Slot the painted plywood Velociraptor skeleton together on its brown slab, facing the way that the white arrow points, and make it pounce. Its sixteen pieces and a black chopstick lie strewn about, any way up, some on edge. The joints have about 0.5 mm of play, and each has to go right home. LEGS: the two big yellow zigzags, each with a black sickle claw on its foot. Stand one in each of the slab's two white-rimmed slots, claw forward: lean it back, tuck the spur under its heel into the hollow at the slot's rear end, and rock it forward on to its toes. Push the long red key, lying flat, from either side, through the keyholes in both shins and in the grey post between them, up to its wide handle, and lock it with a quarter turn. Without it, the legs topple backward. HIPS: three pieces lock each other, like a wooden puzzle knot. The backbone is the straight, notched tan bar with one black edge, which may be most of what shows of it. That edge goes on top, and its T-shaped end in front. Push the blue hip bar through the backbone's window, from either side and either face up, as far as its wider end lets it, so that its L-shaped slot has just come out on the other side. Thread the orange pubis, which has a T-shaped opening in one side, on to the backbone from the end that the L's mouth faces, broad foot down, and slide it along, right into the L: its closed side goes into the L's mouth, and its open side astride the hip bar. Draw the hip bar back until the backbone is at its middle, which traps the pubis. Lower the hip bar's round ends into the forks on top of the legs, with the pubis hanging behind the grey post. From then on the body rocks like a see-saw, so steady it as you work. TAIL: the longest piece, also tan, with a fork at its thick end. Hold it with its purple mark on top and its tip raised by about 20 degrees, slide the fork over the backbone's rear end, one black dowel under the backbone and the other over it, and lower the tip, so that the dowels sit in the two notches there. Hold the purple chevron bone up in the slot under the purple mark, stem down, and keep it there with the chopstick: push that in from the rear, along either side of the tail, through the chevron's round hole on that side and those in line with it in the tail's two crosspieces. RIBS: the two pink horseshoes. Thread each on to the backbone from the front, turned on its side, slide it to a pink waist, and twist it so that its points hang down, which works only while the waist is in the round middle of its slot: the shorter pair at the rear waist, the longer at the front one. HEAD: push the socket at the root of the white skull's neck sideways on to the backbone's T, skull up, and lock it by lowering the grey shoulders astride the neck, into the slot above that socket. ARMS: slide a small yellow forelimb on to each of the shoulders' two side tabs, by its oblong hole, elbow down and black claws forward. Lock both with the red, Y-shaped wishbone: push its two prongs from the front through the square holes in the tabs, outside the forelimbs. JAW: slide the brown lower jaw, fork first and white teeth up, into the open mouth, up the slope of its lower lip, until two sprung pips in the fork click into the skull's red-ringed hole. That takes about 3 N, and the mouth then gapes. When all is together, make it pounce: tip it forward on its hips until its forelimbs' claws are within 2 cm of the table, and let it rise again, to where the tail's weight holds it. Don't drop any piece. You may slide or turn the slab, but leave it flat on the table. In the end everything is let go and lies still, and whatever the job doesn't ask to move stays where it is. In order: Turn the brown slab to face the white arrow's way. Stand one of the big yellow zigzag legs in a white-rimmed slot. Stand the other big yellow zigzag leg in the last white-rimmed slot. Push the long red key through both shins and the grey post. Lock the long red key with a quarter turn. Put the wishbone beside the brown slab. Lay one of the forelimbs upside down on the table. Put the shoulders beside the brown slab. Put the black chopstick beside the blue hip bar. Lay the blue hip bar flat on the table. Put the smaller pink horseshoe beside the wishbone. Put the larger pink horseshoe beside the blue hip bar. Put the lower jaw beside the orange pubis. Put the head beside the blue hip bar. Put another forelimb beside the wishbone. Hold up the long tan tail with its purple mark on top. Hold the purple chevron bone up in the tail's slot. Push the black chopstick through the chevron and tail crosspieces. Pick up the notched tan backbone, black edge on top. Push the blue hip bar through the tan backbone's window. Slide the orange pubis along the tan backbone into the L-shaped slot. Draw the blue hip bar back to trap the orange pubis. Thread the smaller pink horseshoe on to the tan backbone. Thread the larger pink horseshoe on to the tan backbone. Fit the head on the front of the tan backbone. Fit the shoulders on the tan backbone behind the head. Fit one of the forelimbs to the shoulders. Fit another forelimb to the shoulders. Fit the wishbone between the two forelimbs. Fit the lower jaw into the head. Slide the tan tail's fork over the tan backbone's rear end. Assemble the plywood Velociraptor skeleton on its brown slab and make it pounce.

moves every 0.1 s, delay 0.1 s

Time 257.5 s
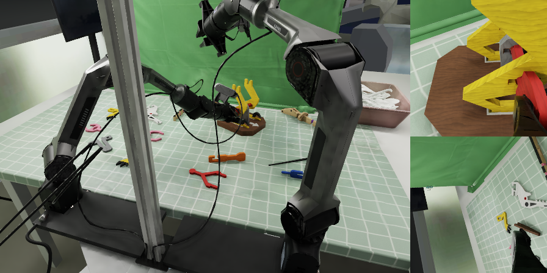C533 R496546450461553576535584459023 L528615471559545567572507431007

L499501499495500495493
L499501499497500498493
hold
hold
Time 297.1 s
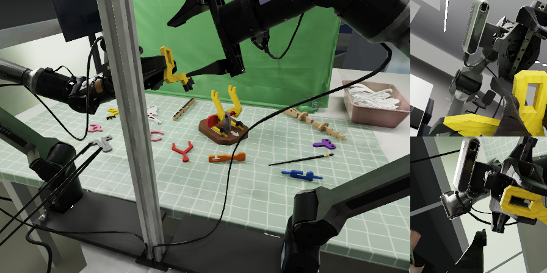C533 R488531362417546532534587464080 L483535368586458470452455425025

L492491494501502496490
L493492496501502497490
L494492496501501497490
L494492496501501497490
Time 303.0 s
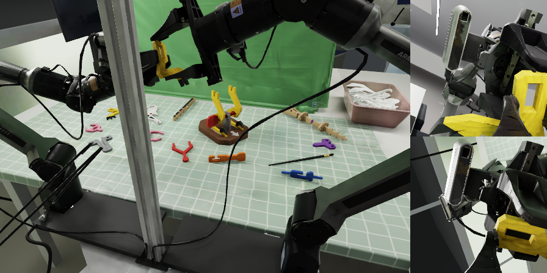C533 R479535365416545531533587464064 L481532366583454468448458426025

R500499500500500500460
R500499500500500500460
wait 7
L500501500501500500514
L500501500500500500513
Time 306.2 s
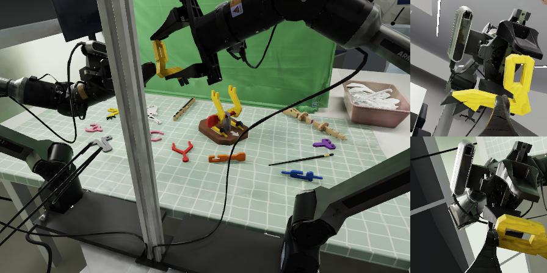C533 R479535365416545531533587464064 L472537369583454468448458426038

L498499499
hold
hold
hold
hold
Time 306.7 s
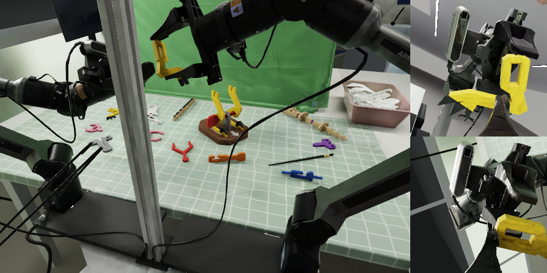C533 R479535365416545531533587464064 L472536369582454468447458426038

L492506504
L483511507
R503504514503506495490 L489508519501492500500
R507508528507511490490 L499501529502486500500
R506518536507513486490 L506496536502481500500
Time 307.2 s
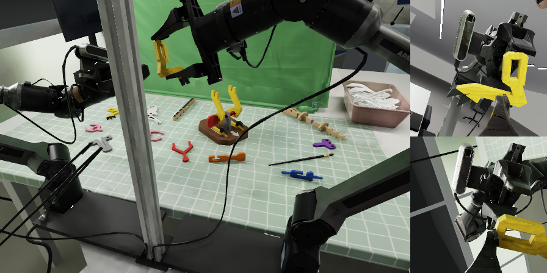C533 R480535367418546534534587465064 L468539373584453472451459423038

R505525537505511484490 L508495540502479500500
R503523528503508487490 L507495534502482500500
R502528523501506487490 L505495534501483500500
R500534520499504486490 L504495534501483500500
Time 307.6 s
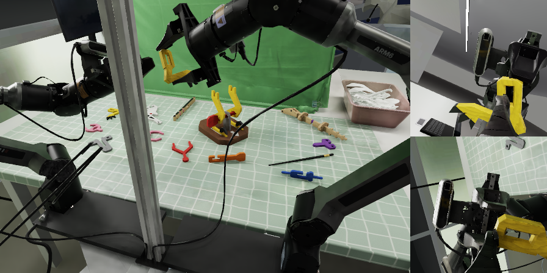C533 R481543378430555545543583466064 L470538383588454487466461414038

R500542521498503484490 L504496536501482501500
R502546519497502483490 L503497538500482501500
R503548517496501483490 L502498538500482502500
R503547515495501484490 L502499538500482502500
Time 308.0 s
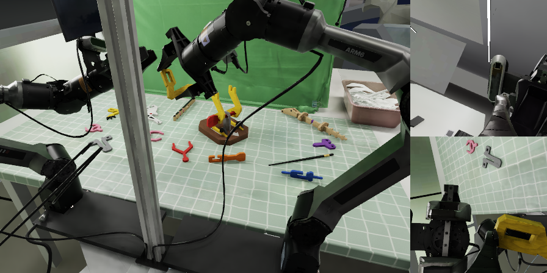C533 R480555385441566547555575463064 L470537392589454501482463409038

R505546513494501485490 L500499538500482503500
R507547511493501486490 L499500539500482503500
R508547510493500486490 L498500538500482503500
R509546509492500487490 L497501537500482504500
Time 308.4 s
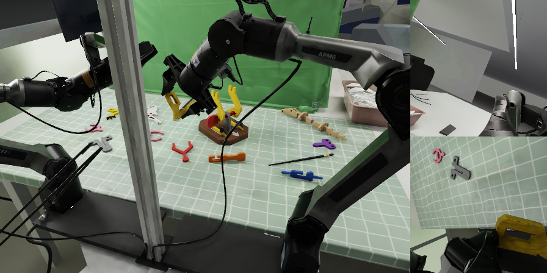C533 R482570389453577543566563459064 L470536403588455517499464407038

R510545508492500487490 L495502538499482504500
R511545507492500488490 L494502538499482505500
R508531504494500492490 L497502527499487503500
R509530503494500492490 L496503527499488504500
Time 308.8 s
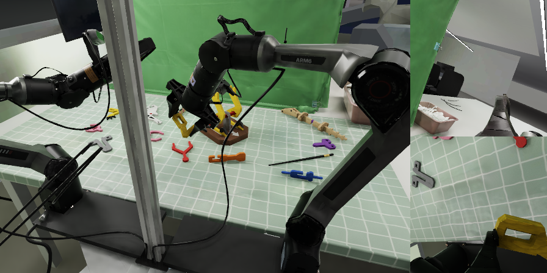C533 R486585391465586536575549455064 L468537413585458532517465408038

R511533503493500491490 L494503529499486504500
R515541503491500489490 L492504533498485505500
R518544502490500489490 L490505534498483506500
R519544500490500489490 L488506535498483506500
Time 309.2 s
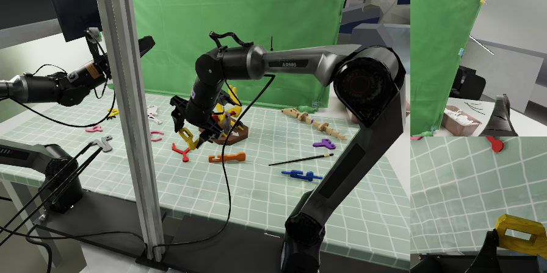C533 R490595393474592530579538452064 L466537421581461544531465411038

R520543498490500490490 L488506534498483507500
R514529498493500493490 L492505525498488505500
R515528496492501493490 L491506524498489505500
R518530495490501493490 L488507526497488506500
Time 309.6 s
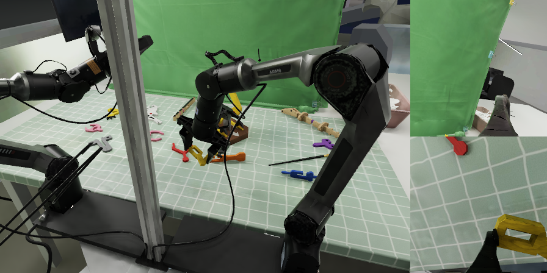C533 R496607392484596521583525450064 L462539429575466556546467418038

R523537493488501491490 L486507529497486507500
R525539490487500491490 L485509530497485508500
R526538487487500491490 L483510530496485508500
R526537486487501491490 L482511529496485508500
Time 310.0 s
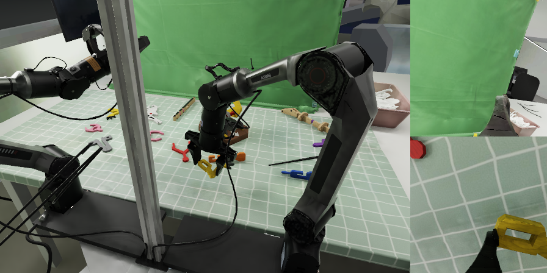C533 R503618390493599510585511448064 L457541437569472567560469426038

R518525489491501494490 L488507521496489506500
R510522493494501497490 L484510523496488507500
R504523497497501499490 L478513528494485509500
R502519498 L482512523495488508500
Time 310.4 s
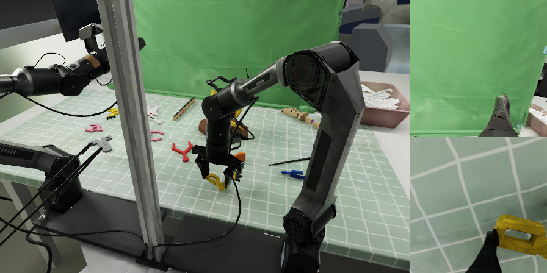C533 R508627388499600502586502448064 L452544444560479577572472436038

R502511498 L480514524493487510500
R502504498 L476517525492485511500
R503502497 L481513520494488509500
R503502497498502499490 L479517520492488510500
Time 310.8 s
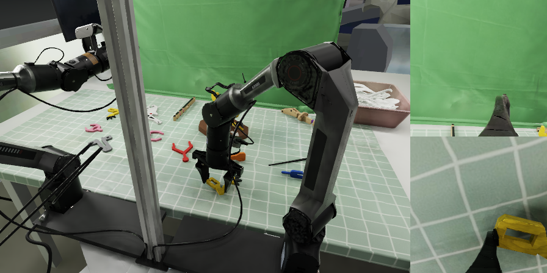C533 R508630388499600502586502448064 L445548451549489586583477449038

R503502497498502499490 L475520521490488511500
R502502497 L469525521486486513500
R502501497 L467528520484486514500
R501501498 L466529516483487515500
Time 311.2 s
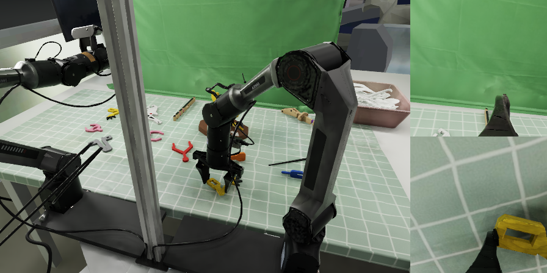C533 R508631388499600501585501448064 L436554457537504593592482464038

L465530513483488514500
L477521509488492510500
L476521506487493509500
L471522504485492510500
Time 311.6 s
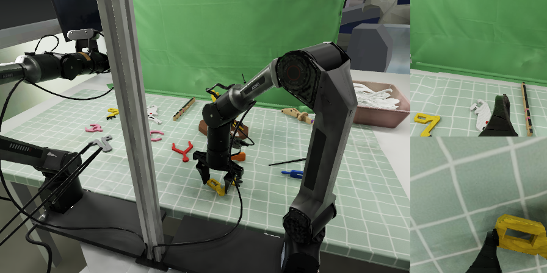C533 R508631387499600501585501447064 L426562461523523595597490479038

L477517503488494508500
L479520500486495507500
L480520498485496506500
L482518497486497505500
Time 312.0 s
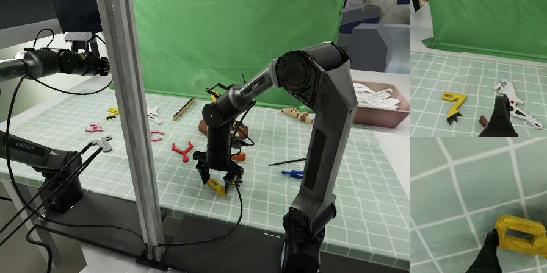C533 R508631387499600501585501447064 L417568461513537592599498487038

L486518495485499505500
L490516494486501503500
L492515494487502502500
L495513494488503502500
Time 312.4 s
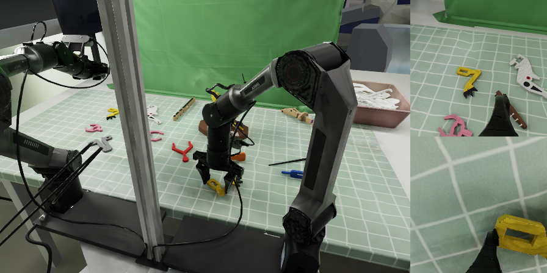C533 R508631387499600500585501447064 L412573459508551586599502490038

L499508496492503501500
L501506496493503500500
L502506495492505499500
L503506494491506498500
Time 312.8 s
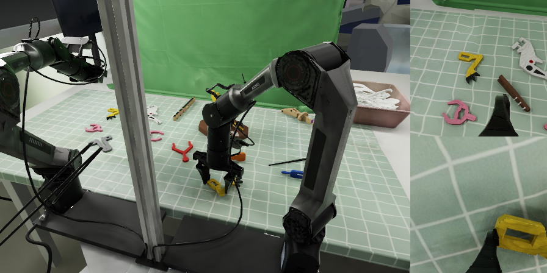C533 R508631387499600500585501447064 L410576457509558581599503487038

L504506493491507498500
L504506493491507498500
L504504496494505499500
L504502499496503499500
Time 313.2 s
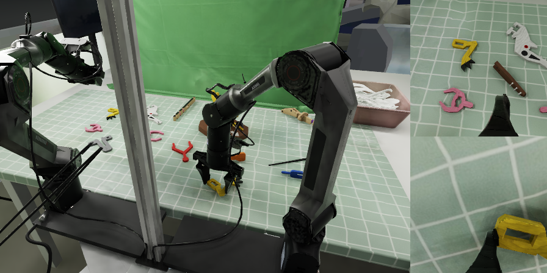C533 R508631387499600500585501447064 L410578455513565575598501482038

L503501500498502499500
L503501501
L503501501
L503500501
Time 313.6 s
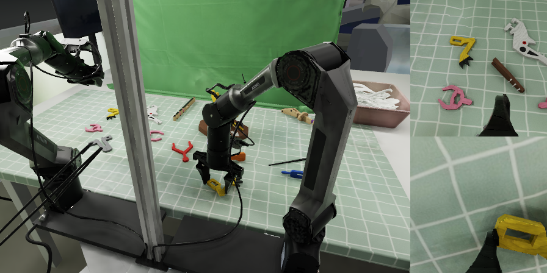C533 R508631387499600500585501447064 L410578454514566574598501480038

L503500501
L502500501
hold
hold
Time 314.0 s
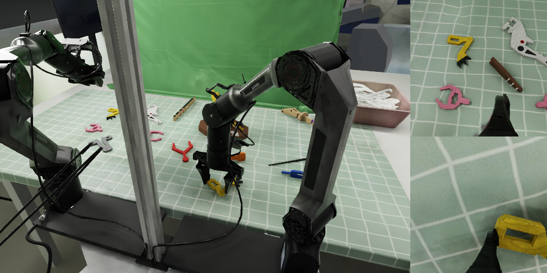C533 R508631387499600500585501447064 L411578455515566573598500480038

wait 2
R500502500
R500505500
R500506501
R499507502
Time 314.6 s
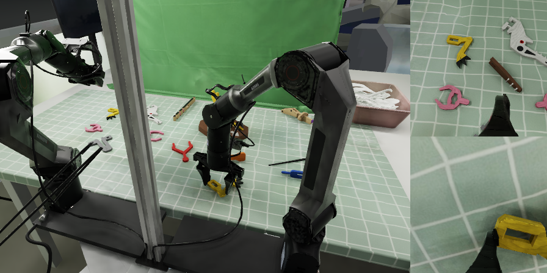C533 R509632387500600499585499447064 L411578455516566573598499479038

R498506502
R498505503
R498504503
R498504503
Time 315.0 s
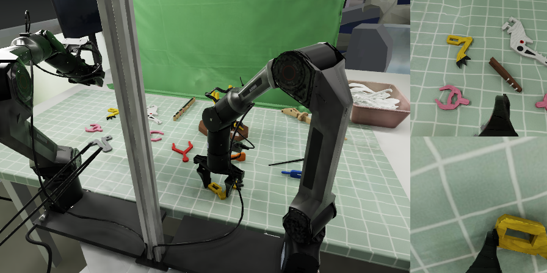C533 R509633386501600499585499447064 L411578455516566573598499479038

R500500500500500500490
hold
R500499500
hold
R499500501501500500514
R499500501500500500511
R499499501500500500510
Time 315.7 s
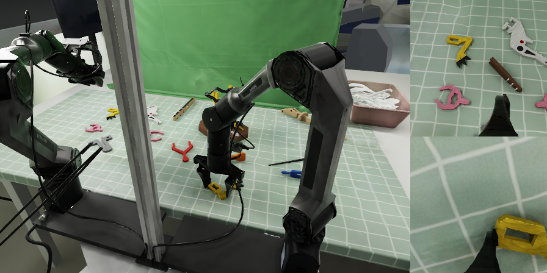C533 R509633386501600499585499447069 L411578455516566573598499479038

hold
hold
hold
hold
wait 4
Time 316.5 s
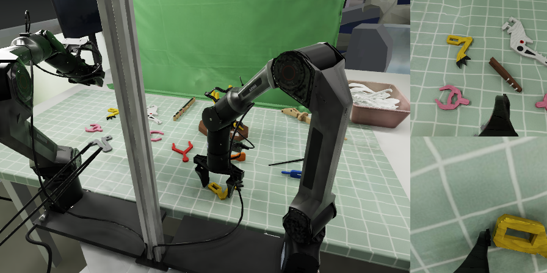C533 R509633386501600498585498447074 L411578455516566573598499479038

hold
L502512497494496497517
L504525494488493493517
L505535491484489492509
L504541488482487493500
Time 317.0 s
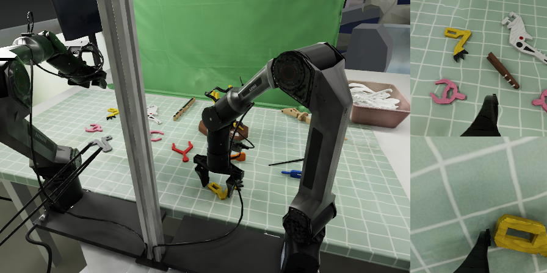C533 R509633386501600499585499447074 L412582454516570570599494484054

L504543486481486494500
L502542485482485495500
L501541484482483497500
L500540483483483499500
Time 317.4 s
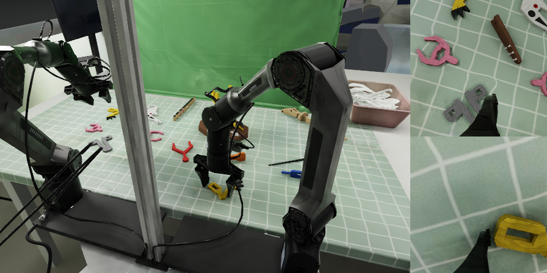C533 R509633386501600499585498447074 L414595451512582556599485501054

L498537483485482501500
L496536483487482502500
L496533484489482503500
L495531485490482505500
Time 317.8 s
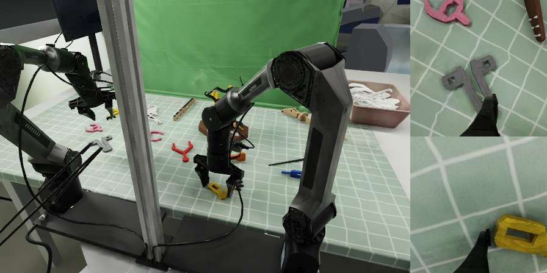C533 R509633386501600499585498447074 L414606446503590544596486522054

L494527486493482506500
L493525488495483507500
L494517491497488505500
L494515492499489506500
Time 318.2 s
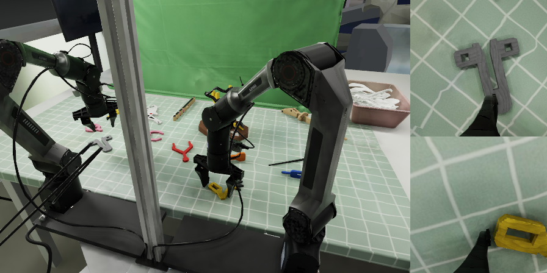C533 R509633386501600499585498447074 L414614443491593536591493541054

L494514493500490506500
L494513493500491506500
L494512494501491506500
L495511495502492506500
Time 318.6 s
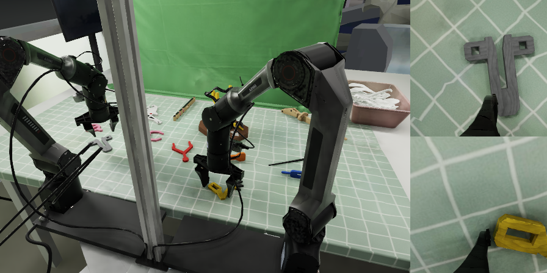C533 R509633386501600499585498447074 L413617442483592535586496551054

L495511496503492506500
L496510497504492506500
L497510498505491506500
L496508498505492505500
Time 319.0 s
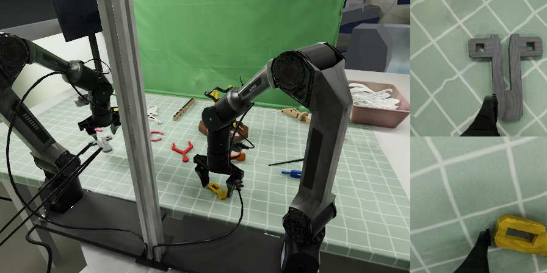C533 R509633386501600499585498447074 L413620441476590537581498558054

L495505498503495504500
L494503497501498503500
L495502497
L495502496499501503500
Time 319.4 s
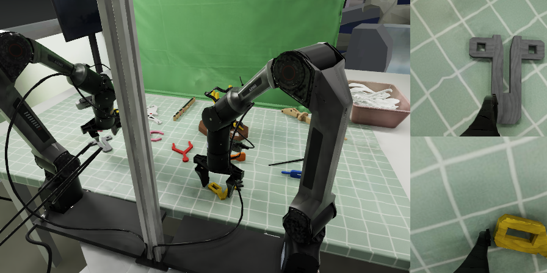C533 R509633386501600499585498447074 L414622442473588539578496563054

L495502496499501503500
L495501497
L497501498
hold
